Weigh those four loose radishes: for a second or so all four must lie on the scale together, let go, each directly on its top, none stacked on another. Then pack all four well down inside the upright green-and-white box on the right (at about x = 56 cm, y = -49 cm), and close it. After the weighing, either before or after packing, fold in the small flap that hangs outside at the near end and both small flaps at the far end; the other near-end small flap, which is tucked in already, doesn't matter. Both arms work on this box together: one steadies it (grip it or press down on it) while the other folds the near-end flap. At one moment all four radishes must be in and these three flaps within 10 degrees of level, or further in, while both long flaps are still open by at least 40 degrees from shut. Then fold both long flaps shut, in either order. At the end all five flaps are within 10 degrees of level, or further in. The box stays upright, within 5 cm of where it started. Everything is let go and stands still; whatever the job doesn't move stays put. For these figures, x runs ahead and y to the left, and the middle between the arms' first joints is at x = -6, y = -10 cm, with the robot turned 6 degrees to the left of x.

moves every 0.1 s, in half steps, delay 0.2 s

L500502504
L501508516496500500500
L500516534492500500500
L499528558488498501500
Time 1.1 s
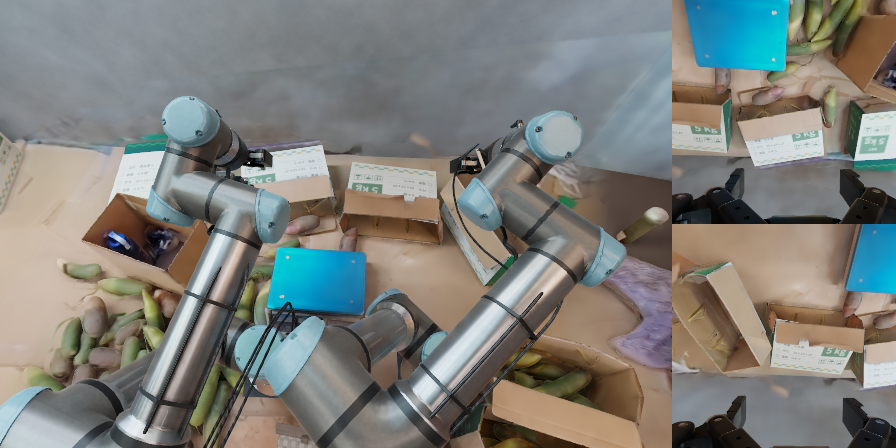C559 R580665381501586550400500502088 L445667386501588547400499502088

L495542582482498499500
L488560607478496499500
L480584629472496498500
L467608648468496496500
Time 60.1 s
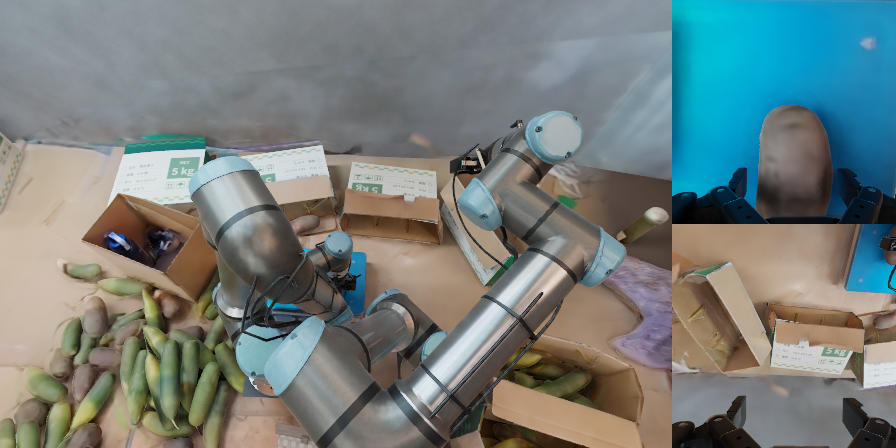C559 R580665381501586550400500502088 L495790351493599493600507497084

L500376500
L500364500
L498358498
L498392498
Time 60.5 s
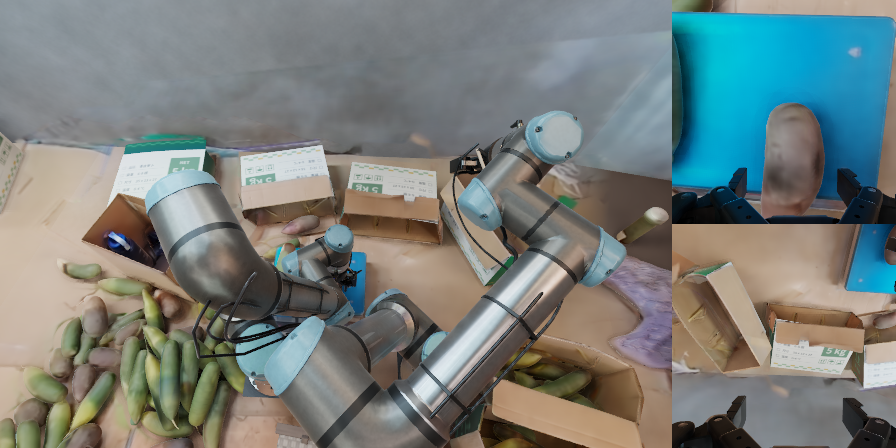C559 R580665381501586550400500502088 L495777351493599493600507497084

L498424498
L498458498
L498478498
L500490500
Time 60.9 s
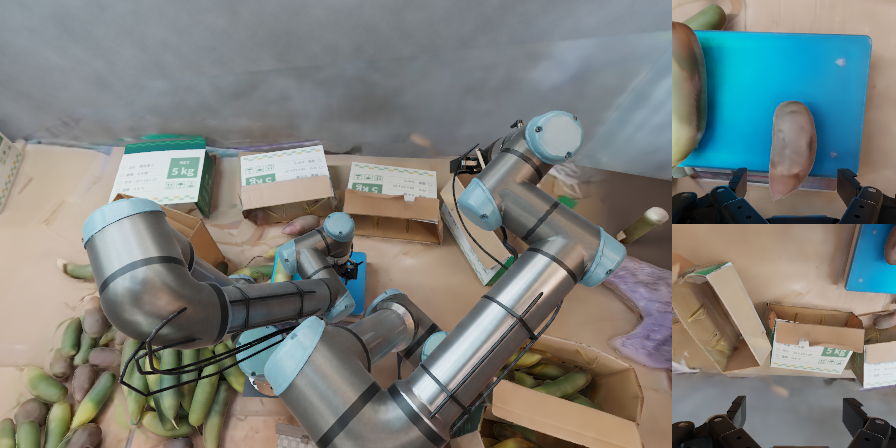C559 R580665381501586550400500502088 L495765351493599493600507497084

L500496500
hold
hold
hold
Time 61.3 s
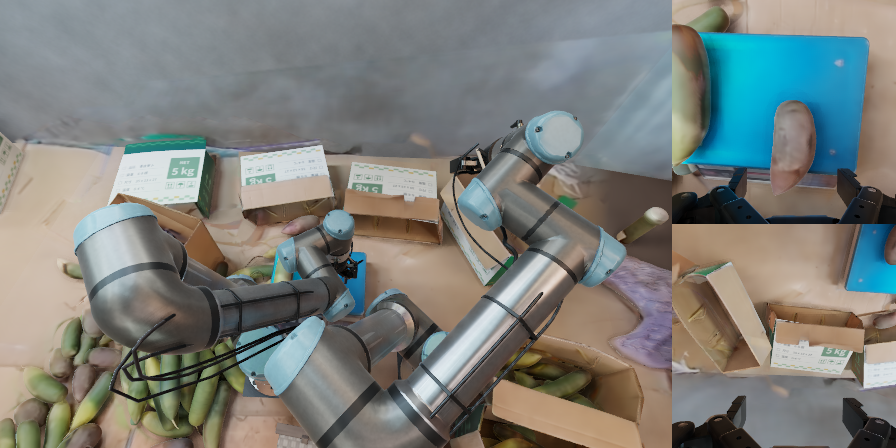C559 R580665381501586550400500502088 L495763351493599493600507497084

hold
L500502506502498500500
L505506522506488498500
L511514545510474497500
L517522577516454495500
L521532609522436495500
L518542639528418492500
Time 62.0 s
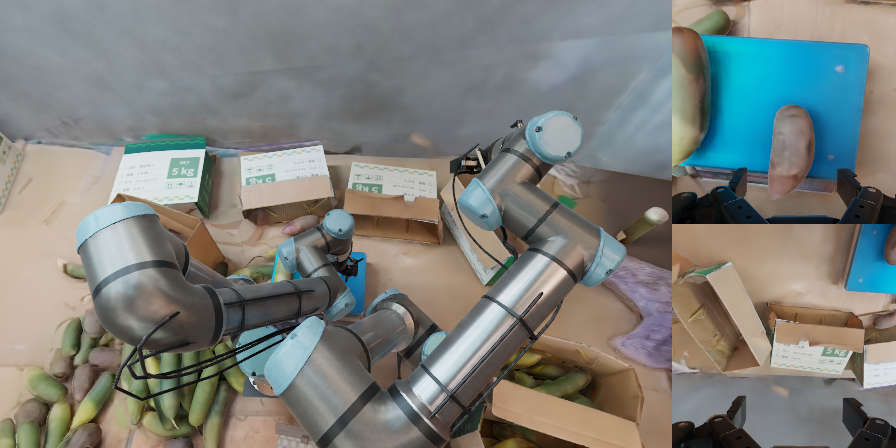C559 R580665381501586550400500502088 L496764354494600495600506504084

L510554668531402490500
L495566689535390486500
L476576704539380484500
L455586713541372480500
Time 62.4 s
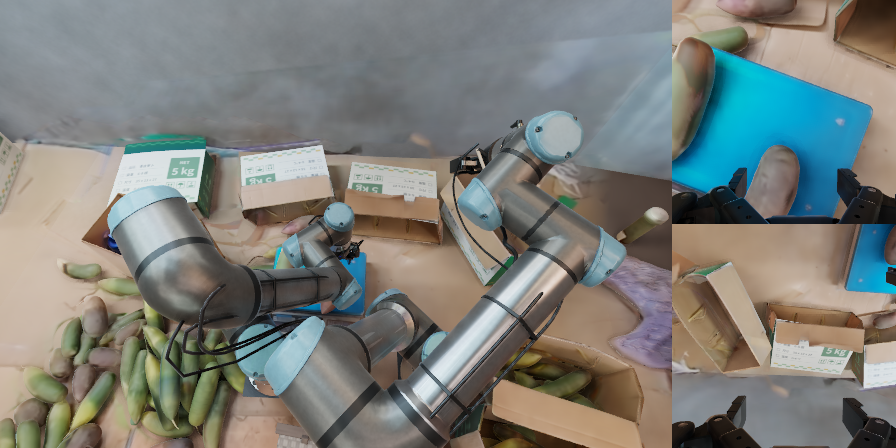C559 R580665381501586550400500502088 L498770372497600505592501538084

L433594712543368477500
L410600704545366475500
L389604689544368473500
L374604670542374473500
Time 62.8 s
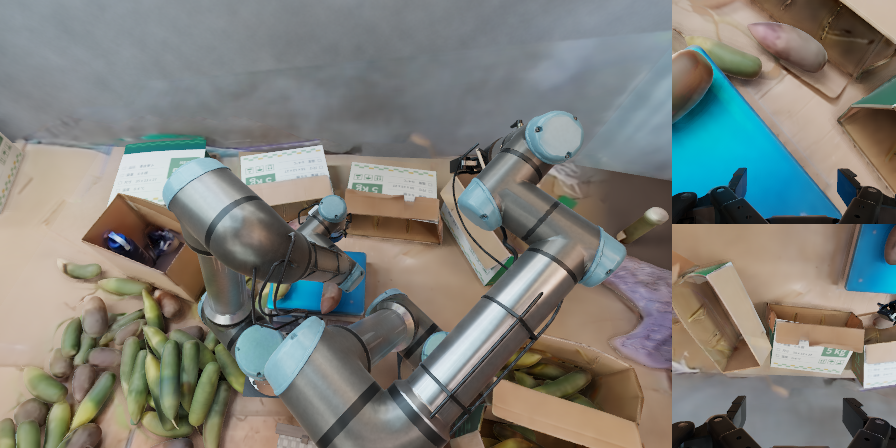C559 R580665381501586550400500502088 L493780397498598522559484579084

L364600646540384474500
L365592620539394474500
L373582594535408476500
L392566569529426480500
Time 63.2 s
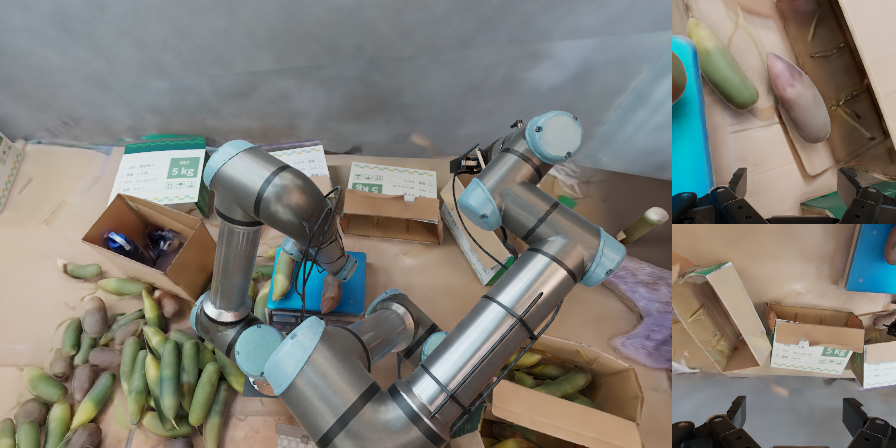C559 R580665381501586550400500502088 L479792418493593537511464593084

L417550545521446485500
L446532527513466491500
L467518514508480496500
L482510507504490498500
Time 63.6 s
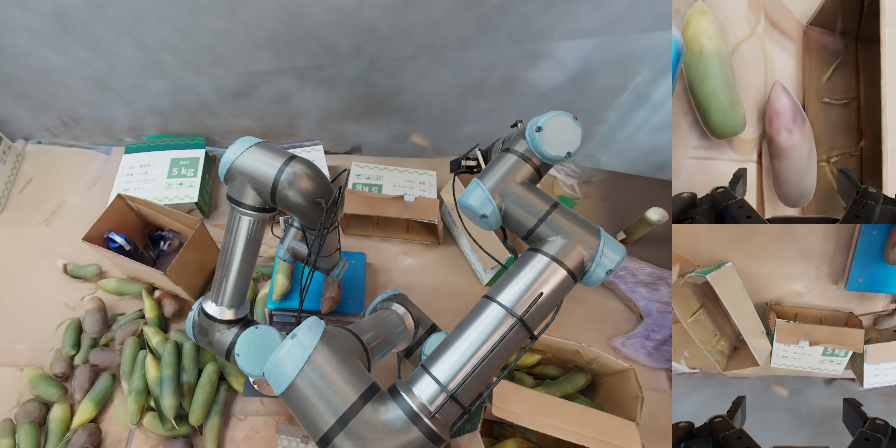C559 R580665381501586550400500502088 L467800426489589544481454587084

L492504502
L496502500
hold
hold
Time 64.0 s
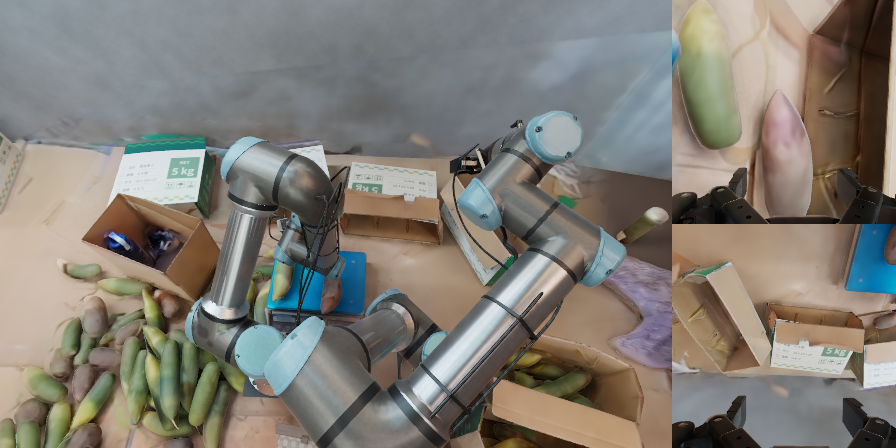C559 R580665381501586550400500502088 L465801426488588545477453585084

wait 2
L498512506
L497522510
L497530516
L497532518
L499526514
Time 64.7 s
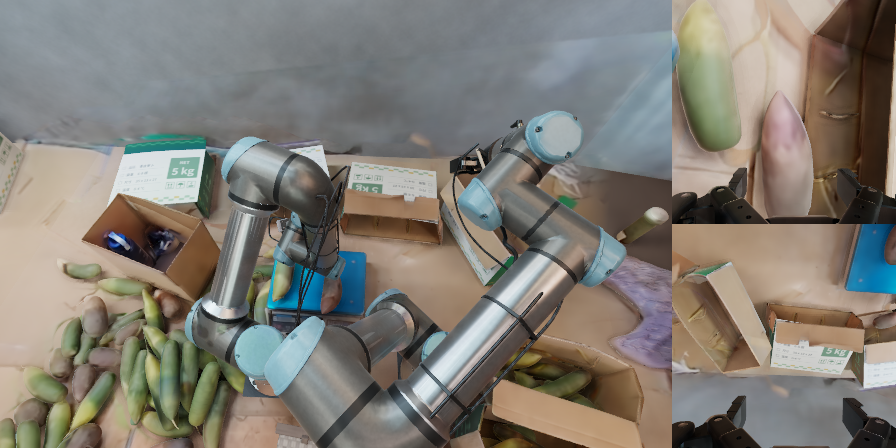C559 R580665381501586550400500502088 L464802427487588545476453585084

L499524512
L499522512
L499522512
L499522512
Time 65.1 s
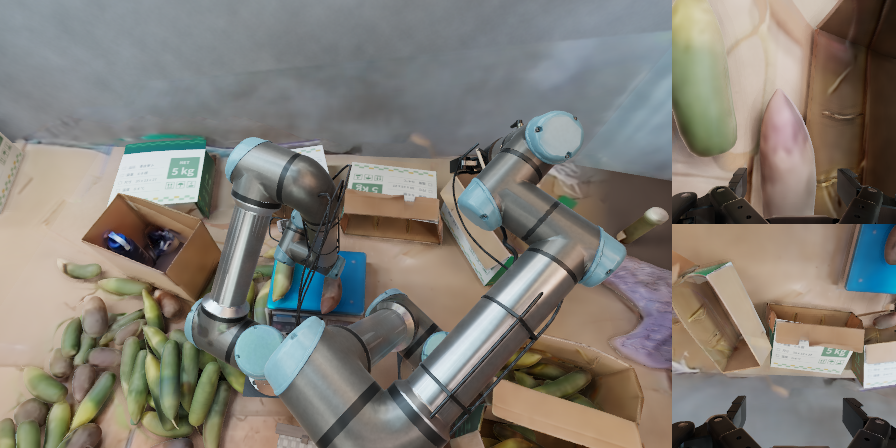C559 R580665381501586550400500502088 L464806429487588545476453585084

L501518510
L501518510
L500516508
L498516508
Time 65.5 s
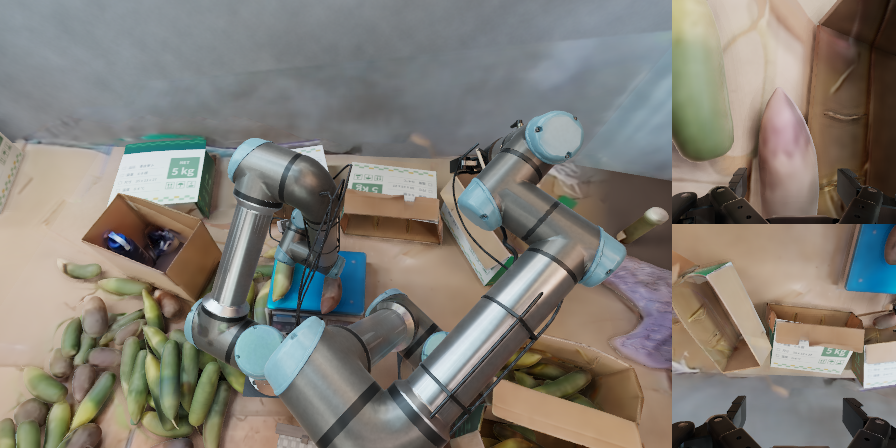C559 R580665381501586550400500502088 L463808430487588545476453585084

L498514508
L498514508
L500514508
L500512506
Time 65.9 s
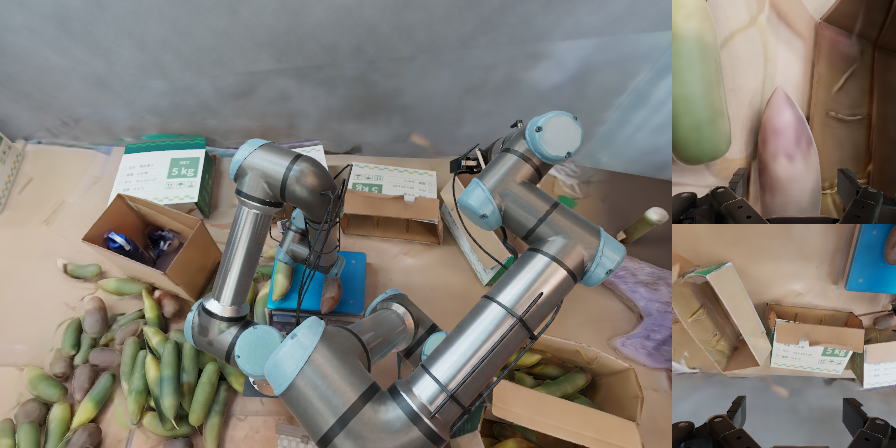C559 R580665381501586550400500502088 L463810431487588545476453585084

L500512506
L500510506
L500510506
L500508506
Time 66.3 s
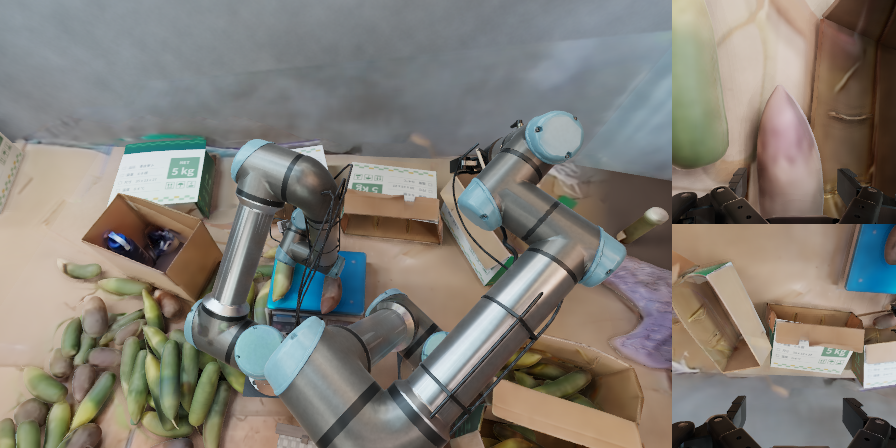C559 R580665381501586550400500502088 L463812432487588545476453585084

L500508506
L500508504
L500508504
L500506504
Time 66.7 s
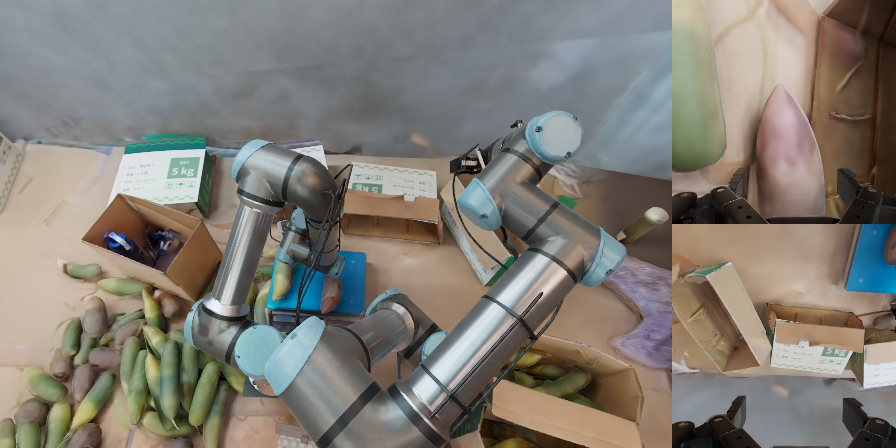C559 R580665381501586550400500502088 L463813432487588545476453585084

L500506504
L500506504
L500506504
L500508504
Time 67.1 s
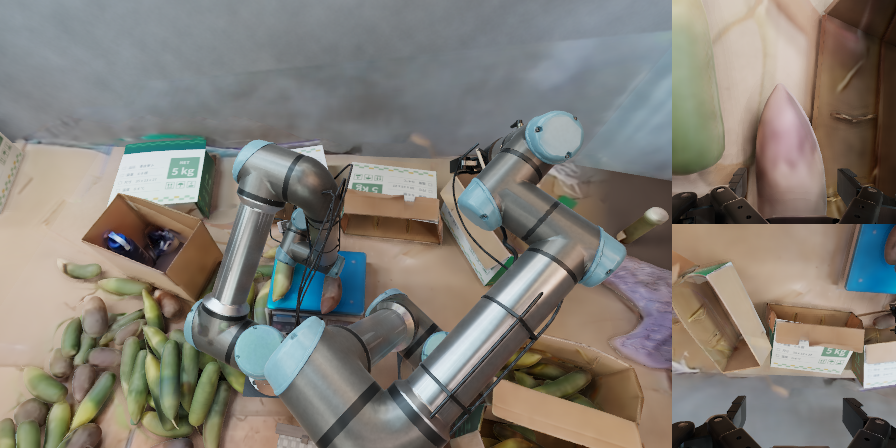C559 R580665381501586550400500502088 L463814432487588545476453585084

L500508504
L502504504
hold
L502500502500502500460
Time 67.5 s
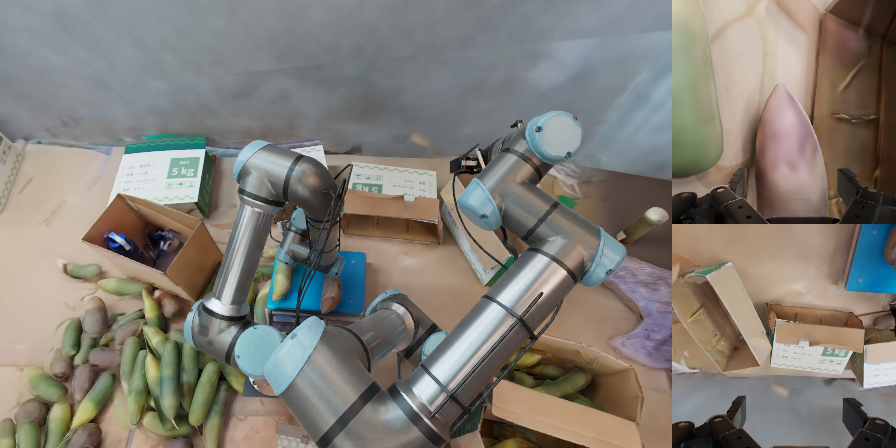C559 R580665381501586550400500502088 L463815433487588545476453585084

L502500502500502500460
L502500500500502500460
hold
L500500500500500500460
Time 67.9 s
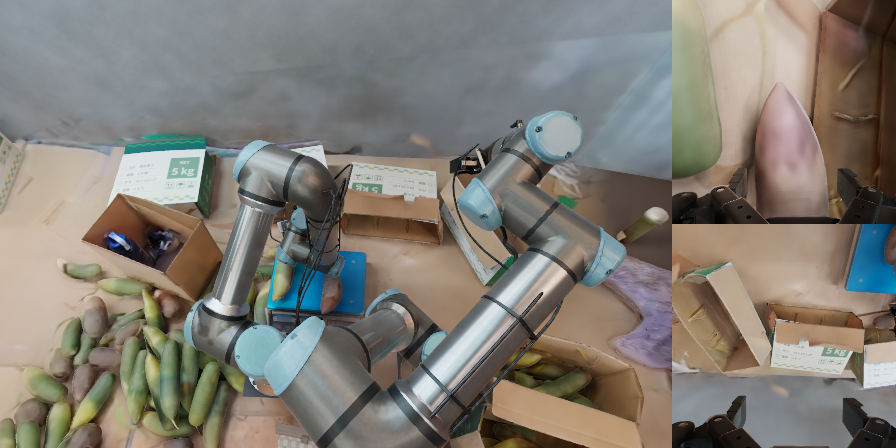C559 R580665381501586550400500502088 L463815433487588545477453585074

L500498500500500500460
L500498500500500500460
L500498500500500500460
hold
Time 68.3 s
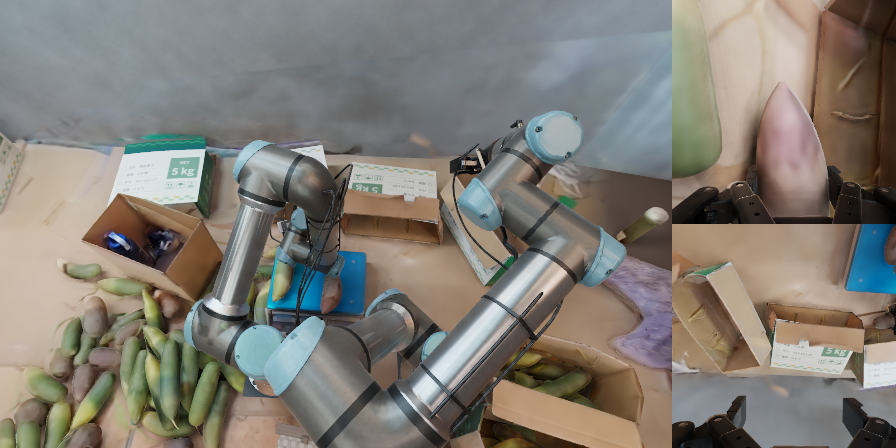C559 R580665381501586550400500502088 L463815433488588545477453585063

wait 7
L500478500
L502452498
L505438486
L509430475
L509406475
L507384480
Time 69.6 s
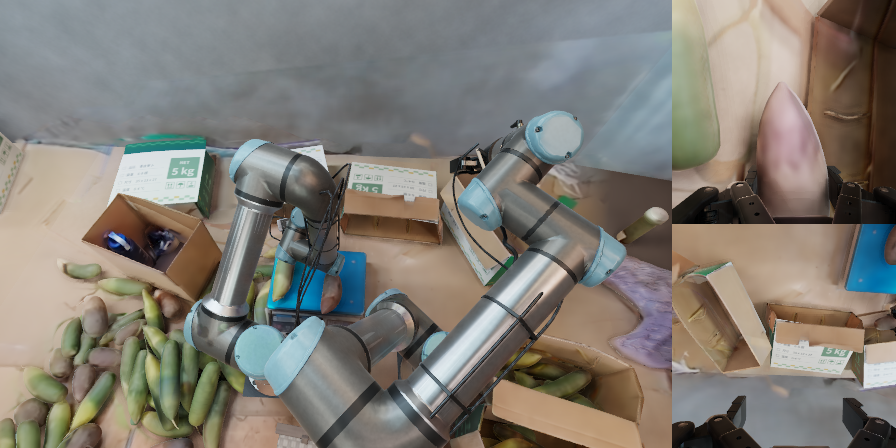C559 R580665381501586550400500502088 L463809432488588545477453585063

L519368477
L528358470
L553368455
L573378440
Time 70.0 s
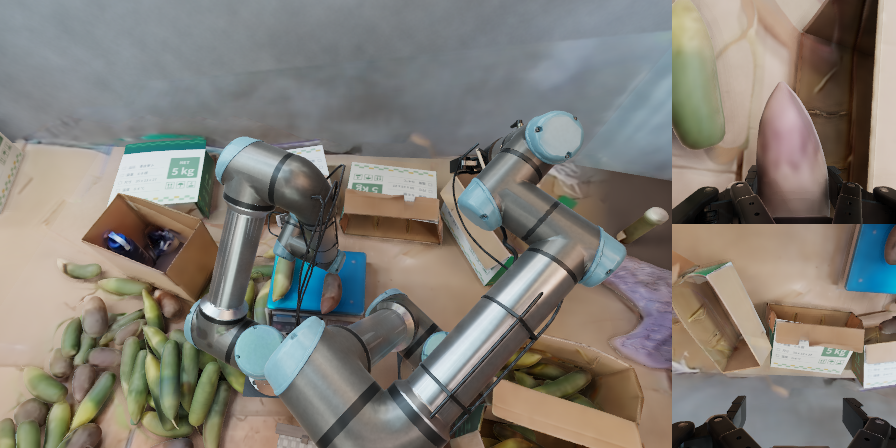C559 R580665381501586550400500502088 L465795429488588545477453585063

L563414448
L546444461
L527470478
L513486489
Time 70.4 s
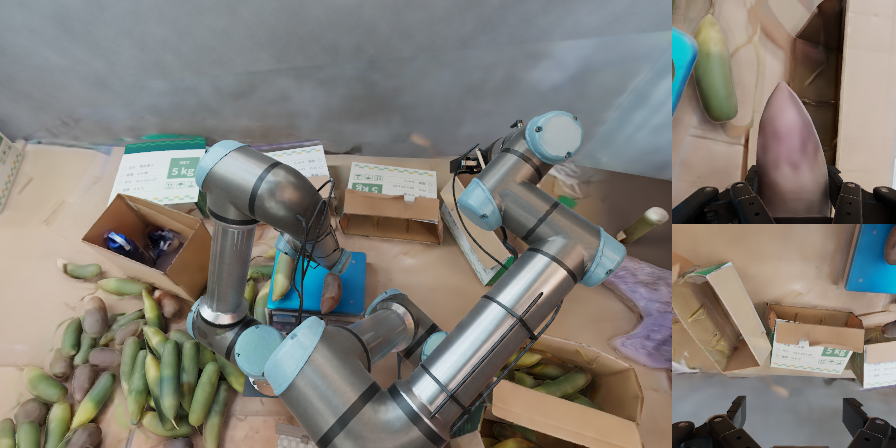C559 R580665381501586550400500502088 L472782423488588545477453585063

L508494496
L504498498
hold
hold
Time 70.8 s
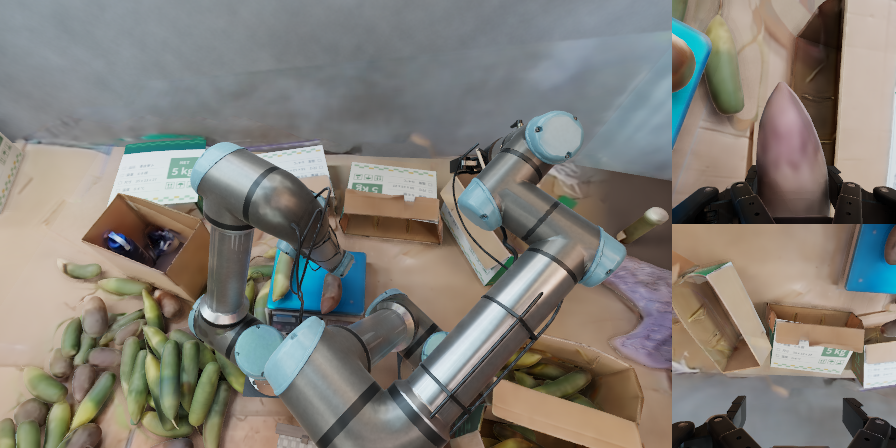C559 R580665381501586550400500502088 L474780422488588545477453585063

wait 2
L500502500500498500490
L502502496498494498490
L505506490496488496490
L509510481494482494490
L514510473492474492490
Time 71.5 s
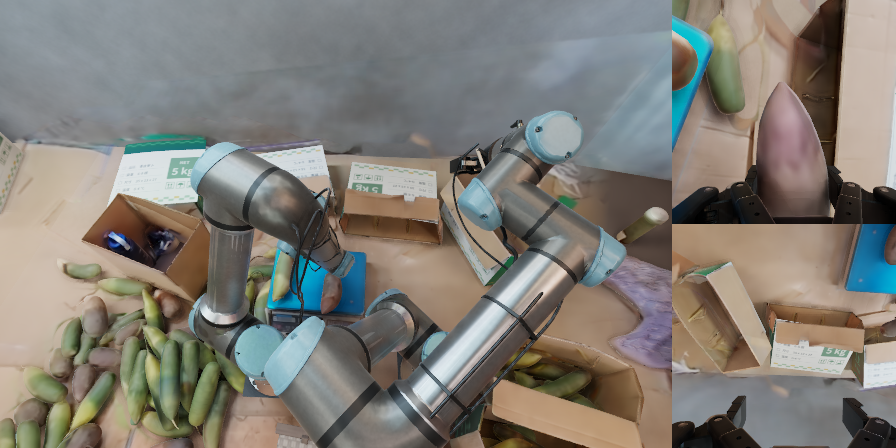C559 R580665381501586550400500502088 L474780422487588545476453585063

L518514465489468491490
L521516457489460491490
L523516449487454491490
L523516441487446491490
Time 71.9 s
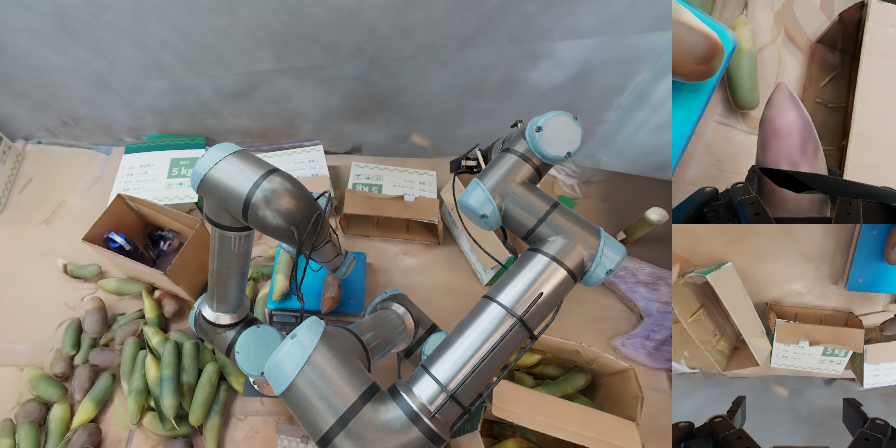C559 R580665381501586550400500502088 L475782418485591540465458583063

L522516435488442493490
L520514431488436495490
L518512427490434497490
L513508423492432500490
